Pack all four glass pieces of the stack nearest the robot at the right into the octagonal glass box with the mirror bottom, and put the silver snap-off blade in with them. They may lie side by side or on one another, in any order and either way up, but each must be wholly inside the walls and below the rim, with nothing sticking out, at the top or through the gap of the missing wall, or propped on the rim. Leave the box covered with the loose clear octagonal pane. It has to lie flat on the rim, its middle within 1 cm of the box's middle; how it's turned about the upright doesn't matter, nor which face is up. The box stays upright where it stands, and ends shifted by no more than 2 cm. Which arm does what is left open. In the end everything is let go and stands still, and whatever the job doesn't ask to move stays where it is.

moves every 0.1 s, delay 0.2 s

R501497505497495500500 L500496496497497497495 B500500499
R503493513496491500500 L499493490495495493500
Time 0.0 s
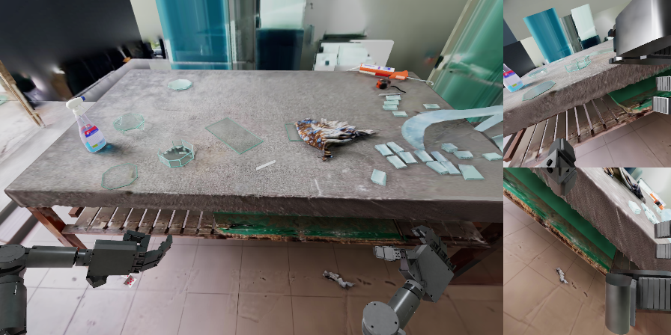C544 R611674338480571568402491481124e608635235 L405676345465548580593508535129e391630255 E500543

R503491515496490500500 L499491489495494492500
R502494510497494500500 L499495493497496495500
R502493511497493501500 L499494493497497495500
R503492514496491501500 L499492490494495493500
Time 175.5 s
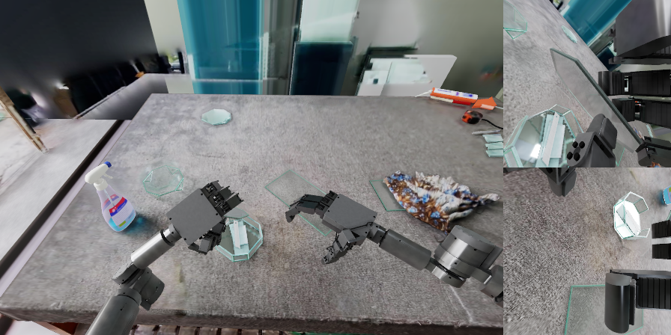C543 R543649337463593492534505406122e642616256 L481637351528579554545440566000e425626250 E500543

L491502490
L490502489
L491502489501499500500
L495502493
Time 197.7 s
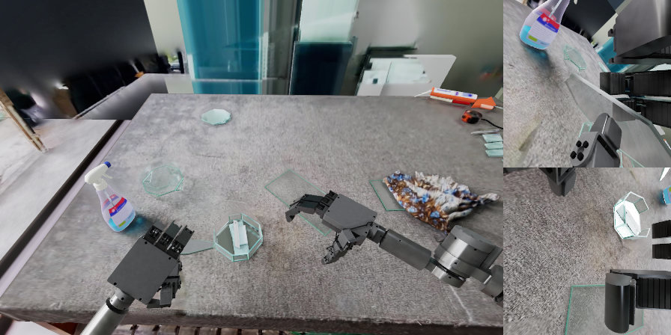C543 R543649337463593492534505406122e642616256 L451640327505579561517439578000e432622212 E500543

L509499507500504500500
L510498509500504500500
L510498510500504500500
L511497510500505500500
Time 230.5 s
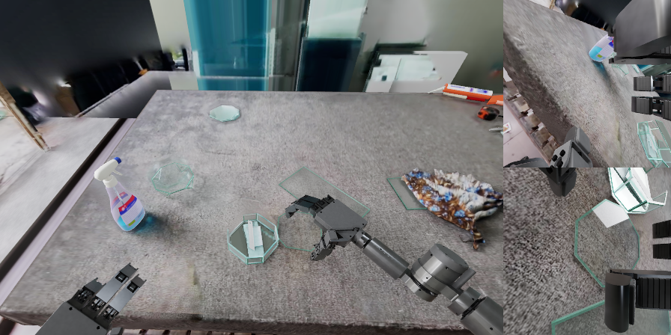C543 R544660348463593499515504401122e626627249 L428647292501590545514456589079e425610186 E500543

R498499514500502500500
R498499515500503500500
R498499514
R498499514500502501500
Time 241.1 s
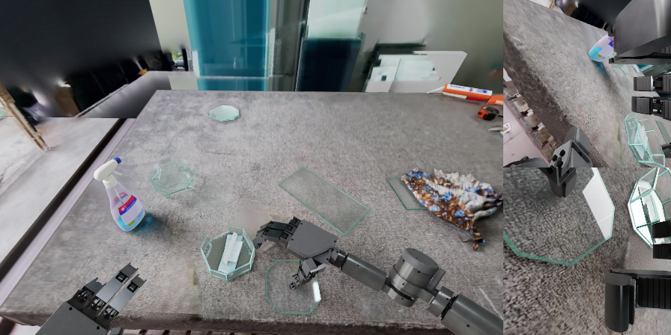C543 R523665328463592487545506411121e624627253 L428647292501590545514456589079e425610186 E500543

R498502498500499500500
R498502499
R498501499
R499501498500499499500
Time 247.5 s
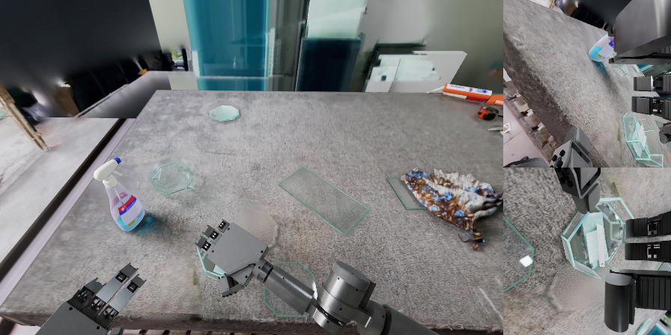C543 R484651322488597520542523412048e594629255 L428647292501590545514456589079e425610186 E500543

R498501499e494501493
Re495502492
R498501498
hold
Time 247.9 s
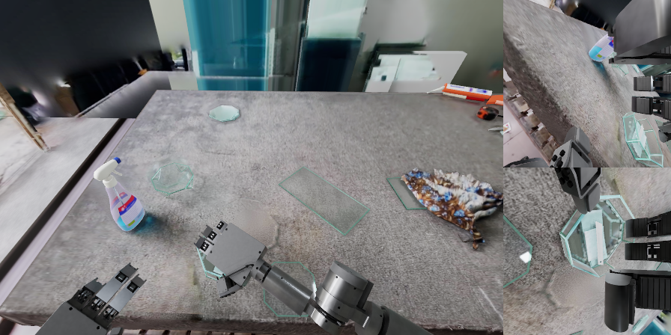C543 R483651322490597523542525413048e592629254 L428647292501590545514456589079e425610186 E500543

hold
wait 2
R501506500
R501512501
R500510500
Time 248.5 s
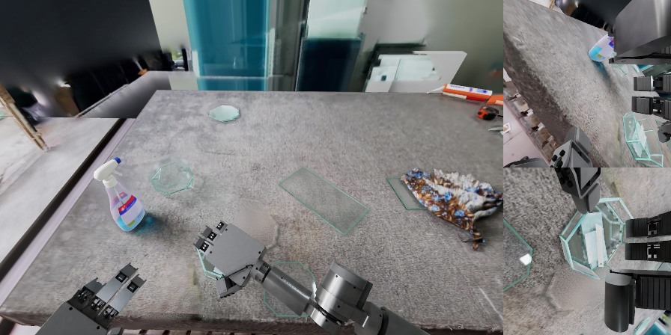C543 R483651322490597522542524413048e592629253 L428647292501590545514456589079e425610186 E500543

R500510500
R501513501500499500500
R501511501
R501510501
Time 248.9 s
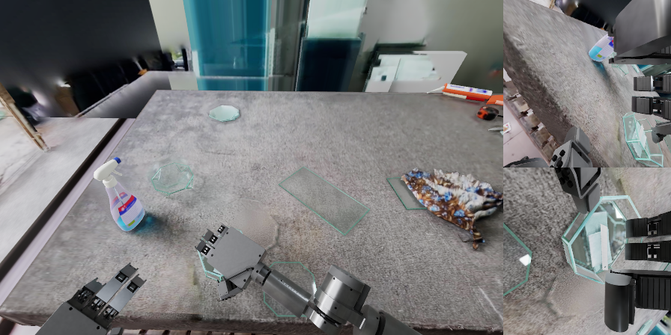C543 R483657322489597521543524413048e591630251 L428647292501590545514456589079e425610186 E500543

R501513501
R500510501
R500506500500499500489
R501506499500499500489
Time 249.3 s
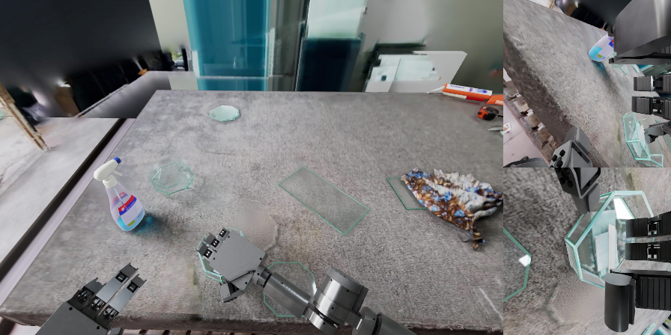C543 R483661323489597521543524413048e590630250 L428647292501590545514456589079e425610186 E500543

R501507499501500500493
R501507498501500500490
R501506498500500500487
R501506499500500500490
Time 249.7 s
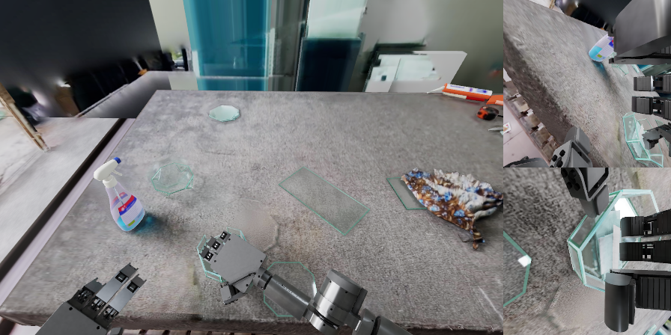C543 R484663322489597521543524413025e590630249 L428647292501590545514456589079e425610186 E500543

R501506499
R501505499
R501504499500500500489
R501504499500500500489
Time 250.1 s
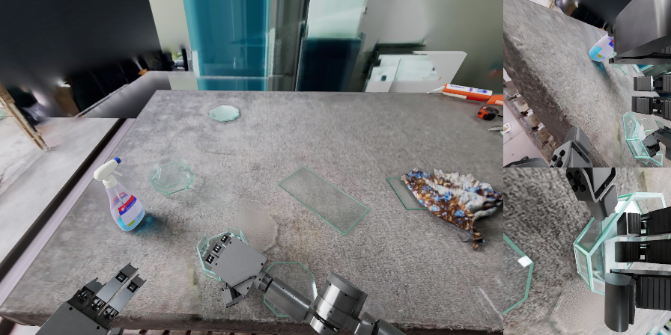C543 R484665322489597521543524413011e589630248 L428647292501590545514456589079e425610186 E500543

R506503502500497500500
R511502506500495500500
R510502506500496499500
R510501506500496499500
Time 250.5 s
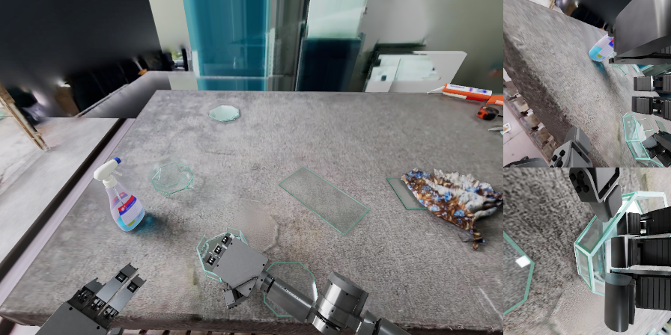C543 R486666322487597521547525415000e593630251 L428647292501590545514456589079e425610186 E500543

R512501507500495499500
R511502506501496499500
R511502507501495500500
R512501507500494500500
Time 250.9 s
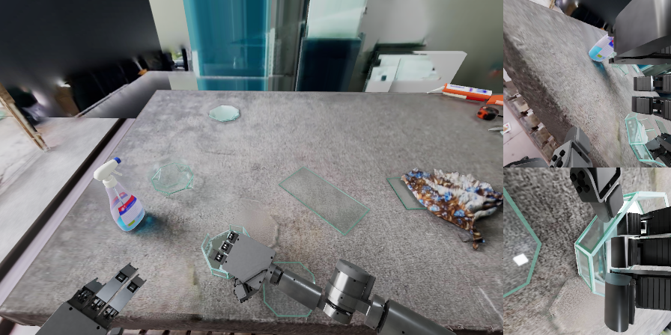C543 R490666324487597520552524418000e600629258 L428647292501590545514456589079e425610186 E500543

R510501506500496499500
R510502506500496500500
R512501508500495500500
R510501506501496500500
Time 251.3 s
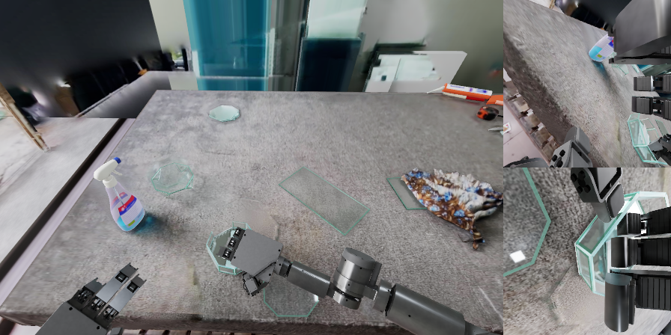C543 R494666327485597519558525422000e606626266 L428647292501590545514456589079e425610186 E500543

R510502506501495499500
R512502507500494499500e512490518
R510502506500496500500
R510501507500496500500
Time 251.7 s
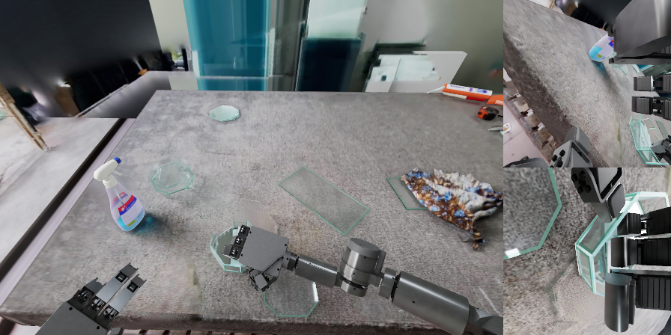C543 R498666329484597518563525427000e610623271 L428647292501590545514456589079e425610186 E500543

R511501507500495500500
R510502507501496499500
R509501506501496500500
R509501506500496500500
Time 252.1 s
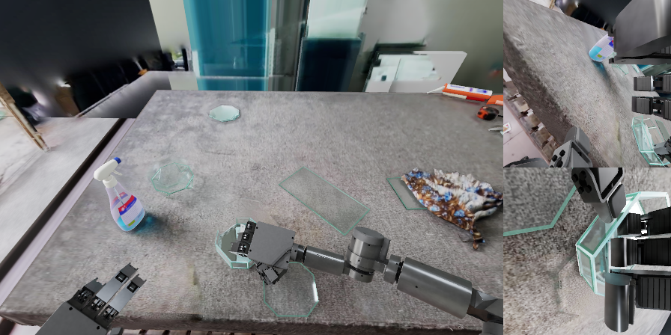C543 R502666332482597517568525431000e613620277 L428647292501590545514456589079e425610186 E500543

R508501506500496500500
R507501505500497499500
R506501504500497499500
R506501504
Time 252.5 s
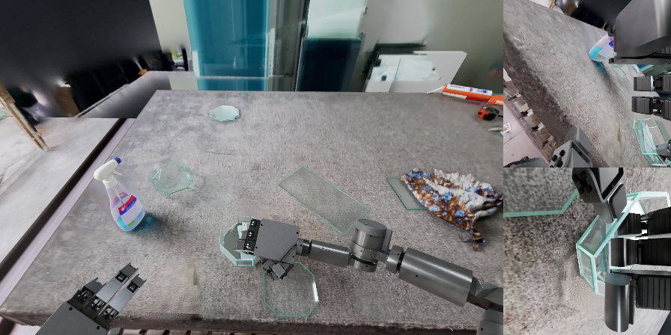C543 R506666335481597516572524435000e614617281 L428647292501590545514456589079e425610186 E500543

R506501504500498500500
R505501503500497500500
R504501503
R504501503500498500500
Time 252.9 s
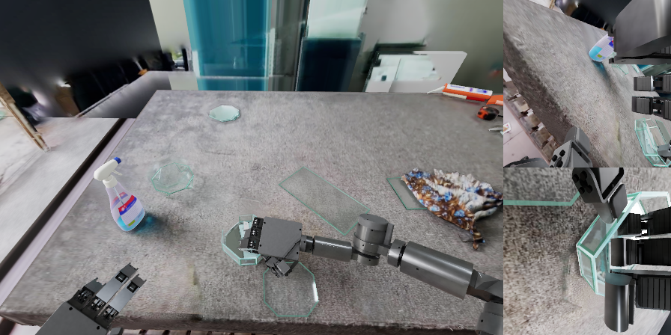C543 R508666336481597515575524438000e615615283 L428647292501590545514456589079e425610186 E500543

R503501502
R503501502
R503501502501499500500
R503501502
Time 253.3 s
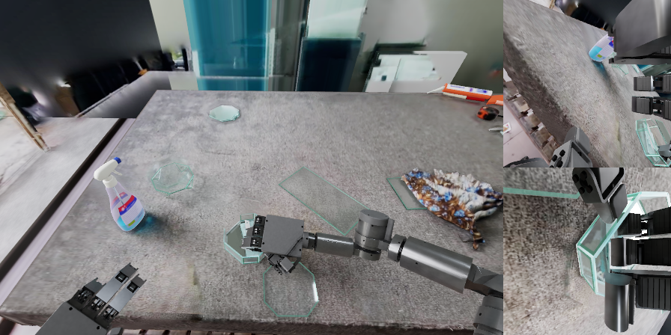C543 R509666337480597515576524439000e614614285 L428647292501590545514456589079e425610186 E500543

R502501502500499500500
R502501501
R503501501500499499500
R502501502500498500500
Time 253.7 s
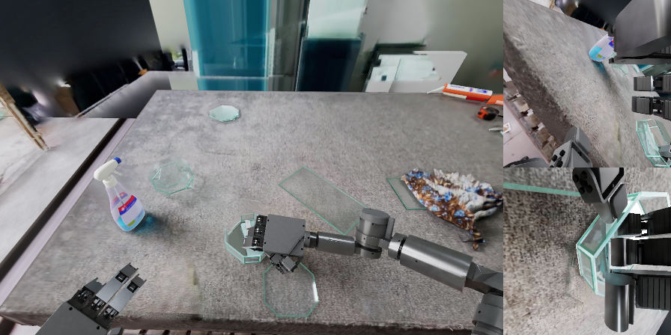C543 R510666338480597515576525440000e614614285 L428647292501590545514456589079e425610186 E500543

R502501502
R502501501
R503501501500499499500
R503501502
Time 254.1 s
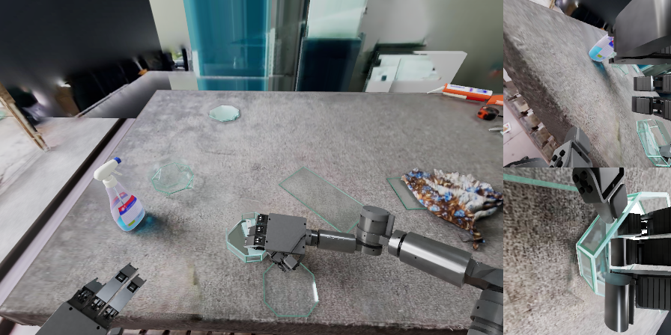C543 R511666338480597514577525442000e614612286 L428647292501590545514456589079e425610186 E500543

R503501502500499500500
R502501502
R501501501
hold
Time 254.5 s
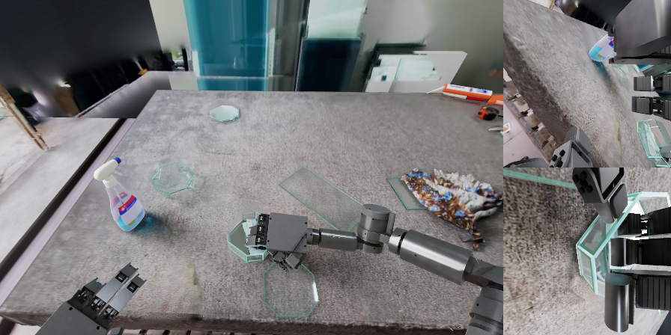C543 R512666339480597514578525443000e614612287 L428647292501590545514456589079e425610186 E500543

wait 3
R502501499
R504501498
R503497499500499500519
R499491501500499500519
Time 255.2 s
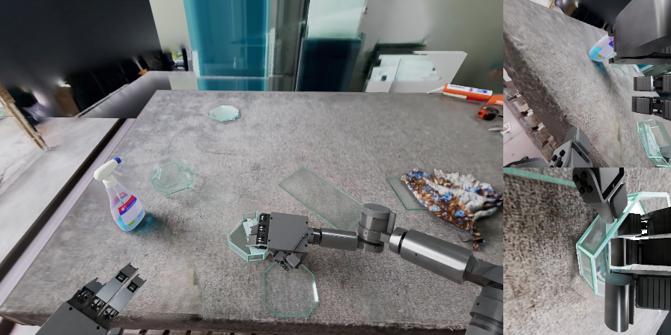C543 R512666339480597514578525443000e614612287 L428647292501590545514456589079e425610186 E500543

R498490501500500500532
R498490500500500500520
R499480500500500500515
R499470501500500500509
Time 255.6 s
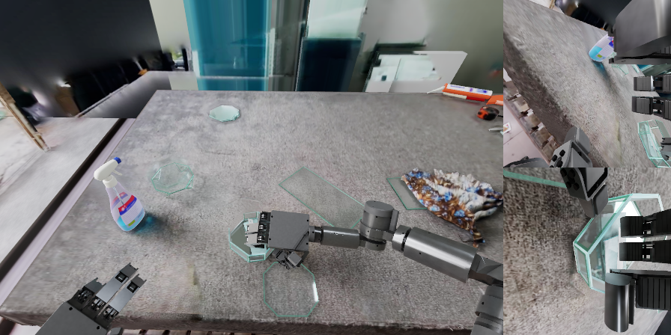C543 R513664339480597514579524443031e617611288 L428647292501590545514456589079e425610186 E500543

R501472500500502501515
R503478498499504503512
R507490494496507505523
R509498492495508507519
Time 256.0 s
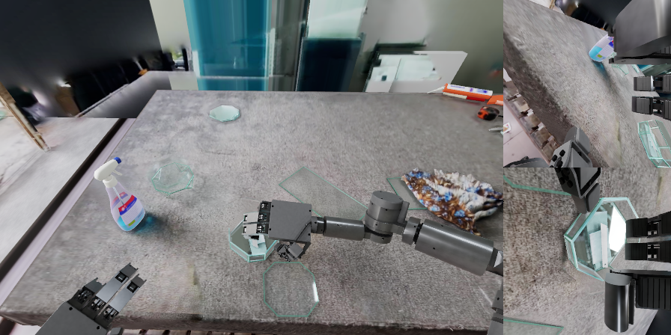C543 R513651339479597514577526441052e623609287 L428647292501590545514456589079e425610186 E500543

R507502493496507506508e505519475
R506502494497506505519e502518475
R506503494497506505519
R506503493496506505509
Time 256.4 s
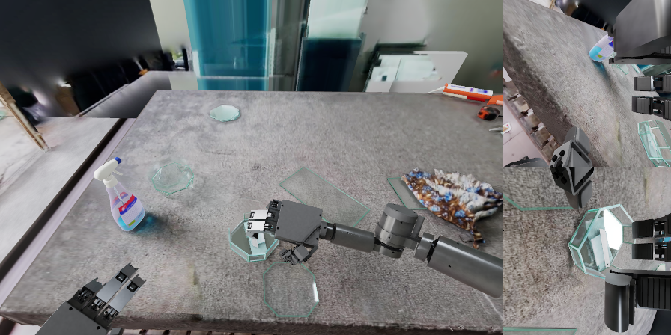C543 R515651336472595511568528433074e627614280 L428647292501590545514456589079e425610186 E500543

R505502494497506505500
R504501495497505505520
R504502495497504504519
R504502496498504503509
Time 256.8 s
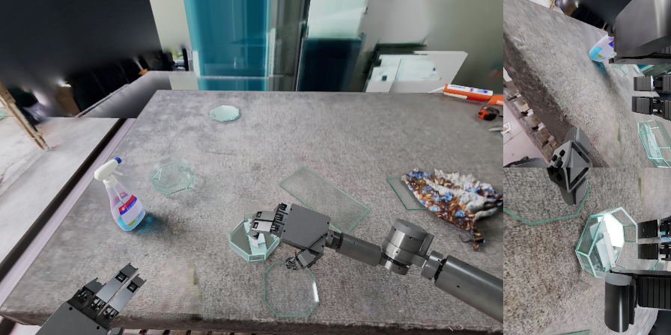C543 R518652334467594509560529426091e628619271 L428647292501590545514456589079e425610186 E500543

R503501496498504503500
R503501496498504503500
R503501497498503503500
R502501497498502503500
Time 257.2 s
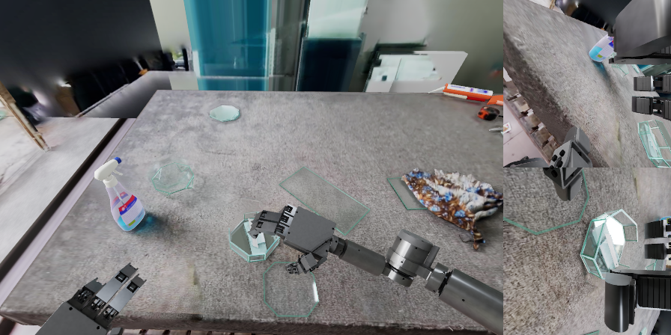C543 R520652332463592509554529421104e627622265 L428647292501590545514456589079e425610186 E500543

R501501498499502502519
R501501498499502502519
R502500498499502502509
R502500498499502502500
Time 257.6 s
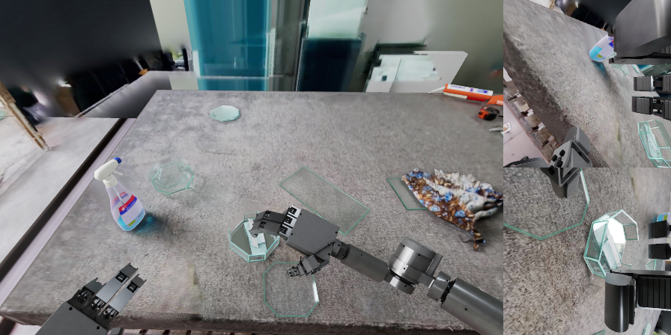C543 R521652332460591508551529419118e627624261 L428647292501590545514456589079e425610186 E500543

R501501498499502502500
R501501498499502502500
R501500497499502502500
R501500498499502502500
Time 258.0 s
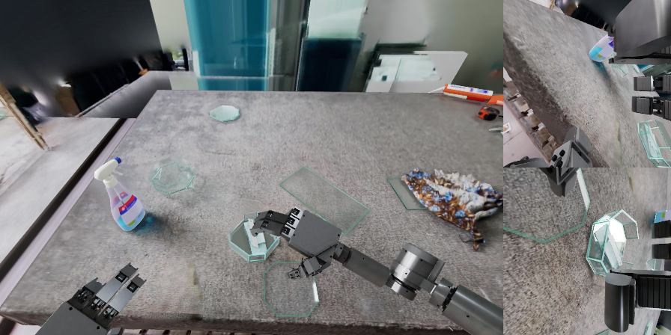C543 R522653331458590508547529417121e626625257 L428647292501590545514456589079e425610186 E500543

R501501498
R502501498499502502500
R502501498498502502500e495504489
R501500498498502502500
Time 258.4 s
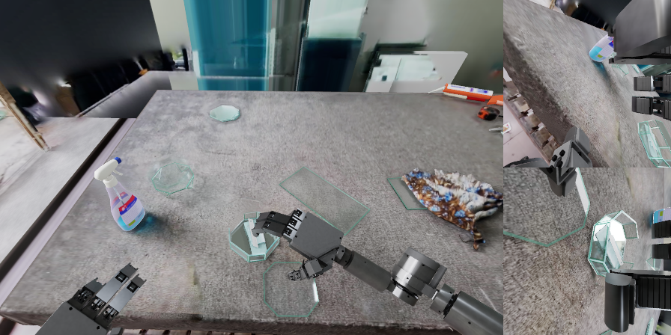C543 R522653330457590508544529415121e625626254 L428647292501590545514456589079e425610186 E500543

R501501499
hold
hold
hold
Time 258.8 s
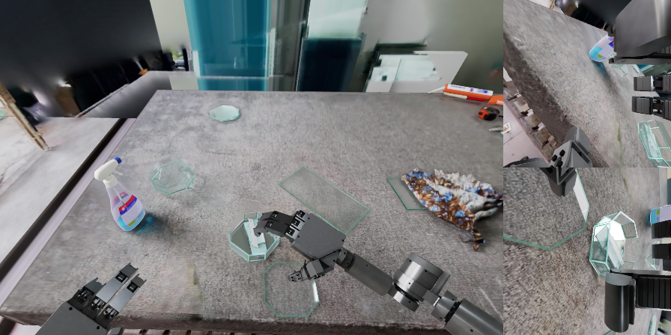C543 R523653329454589507542529414121e624627251 L428647292501590545514456589079e425610186 E500543

hold
R502505500
R504511500
R504514500
R503514500
R501511500
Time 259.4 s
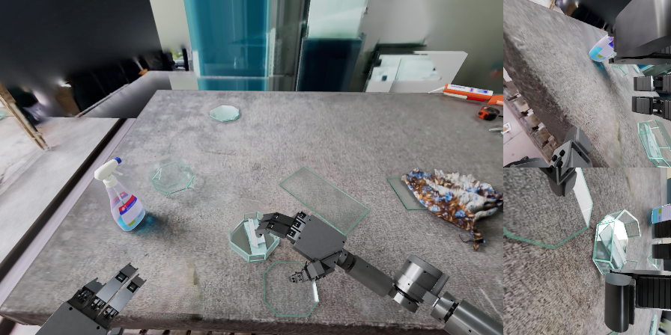C543 R524656330454589508541529414122e623627251 L428647292501590545514456589079e425610186 E500543

R500508500
R499507501
R498507501
R498505500
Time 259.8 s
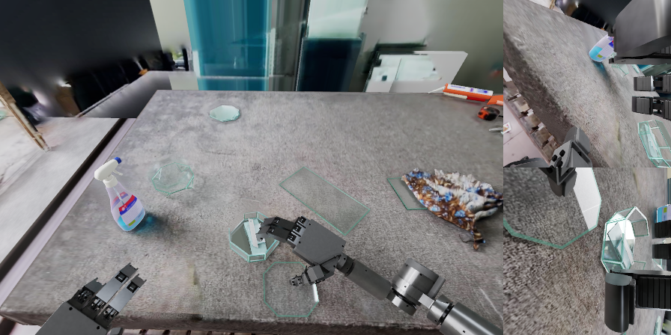C543 R524660329454589507541529414122e621628250 L428647292501590545514456589079e425610186 E500543

R499503500
R499503500
R499503500
R494502498
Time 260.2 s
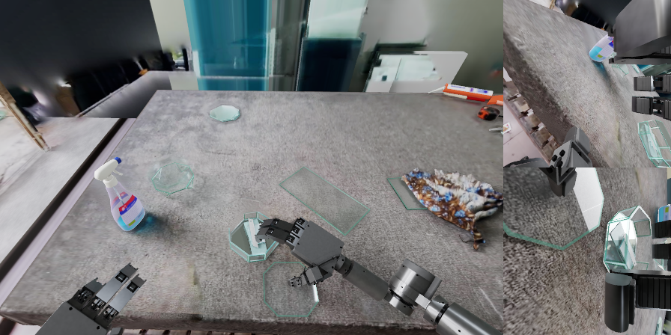C543 R523661329454588507542529414122e620628250 L428647292501590545514456589079e425610186 E500543

R489502495
R488502494
R488502495
R487502495
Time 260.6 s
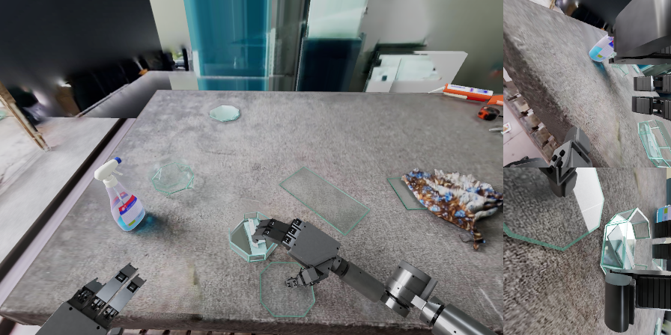C543 R520661329454588508541529414121e618629250 L428647292501590545514456589079e425610186 E500543

R488502494
R489501494
R488501494
R489502495
